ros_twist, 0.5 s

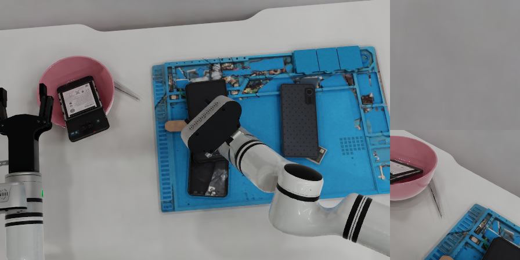R 463 -28 70, 63 29 -72, 58 -79 19, 46. L 501 273 170, 100 -2 6, -2 -100 5, 62. Camera 162 19 939, 30 -4 -95, -12 -99 0

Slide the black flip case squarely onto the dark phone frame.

right_twist: {linear: {x: 0.000, y: 0.053, z: -0.011}, angular: {x: 0.01, y: 0.20, z: 0.21}}
right_gripper: {position: 0.045}
left_twist: {linear: {x: 0.000, y: 0.000, z: 0.000}, angular: {x: 0.00, y: 0.00, z: 0.00}}
left_gripper: {position: 0.062}
